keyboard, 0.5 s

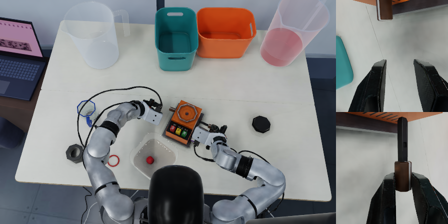R 185 928 348, -3 65 76, 31 -71 63, 15. L -32 923 429, 56 73 39, -37 65 -67, 27. Camera 990, 1 91 41, 100 -1 0

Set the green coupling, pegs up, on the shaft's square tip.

R> a6 w4 x15 L> a64 f8 s38 k8 q1 l6 z9
